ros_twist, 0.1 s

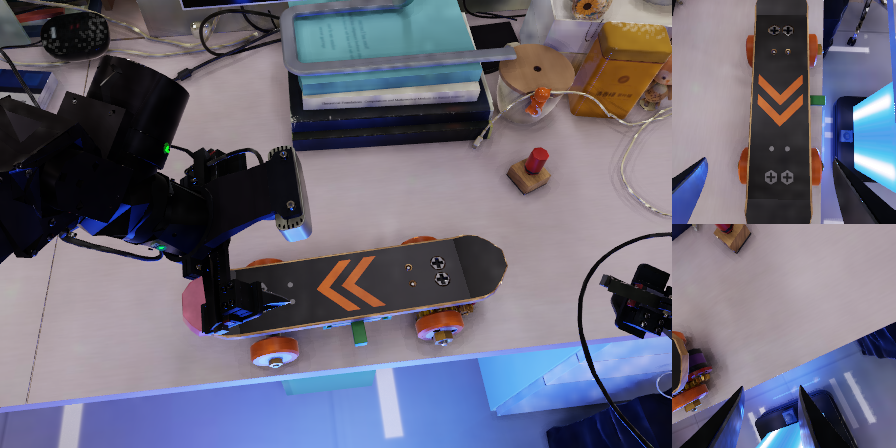R 223 -295 123, 50 1 -87, -42 -87 -25, 36. L 297 55 164, 5 -60 -80, -100 -6 -2, 87. Camera 77 17 605, 49 -5 -87, -11 -99 0

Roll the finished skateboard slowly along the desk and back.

right_twist: {linear: {x: 0.000, y: 0.000, z: 0.000}, angular: {x: 0.00, y: 0.00, z: 0.00}}
right_gripper: {position: 0.036}
left_twist: {linear: {x: -0.004, y: 0.000, z: 0.005}, angular: {x: 0.00, y: 0.00, z: 0.00}}
left_gripper: {position: 0.087}
